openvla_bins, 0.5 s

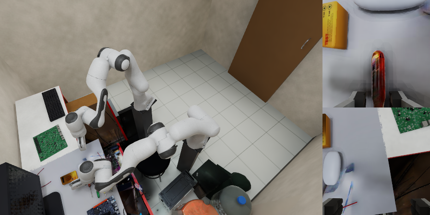R -547 232 1151, -13 62 77, -37 -75 54, 78. L -489 501 1098, -29 63 72, 81 -24 53, 27. Camera 1429, 0 -59 -81

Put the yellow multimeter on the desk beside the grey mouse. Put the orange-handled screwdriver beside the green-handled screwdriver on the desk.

128 128 128 128 128 128 255 169 99 90 134 130 112 88
